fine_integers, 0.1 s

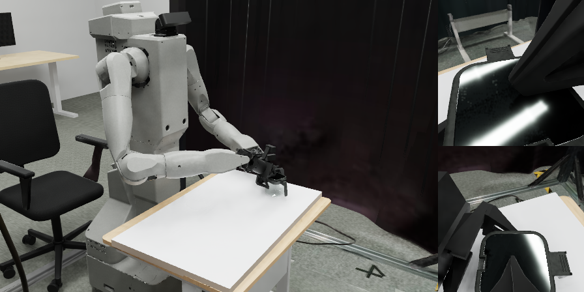R 569 137 102, 28 80 -53, 95 -33 1, 0. L 578 144 48, 80 -53 -28, -55 -83 0, 81. Camera 1367 -1444 872, -53 77 -34, 82 57 0
56882,13705,10236,-19120,-13669,-10579,0,57810,14409,4755,21669,-6533,16308,8124

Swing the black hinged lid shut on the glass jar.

56789,13558,9828,-19330,-13647,-10453,0,57802,14399,4756,21664,-6537,16298,7155
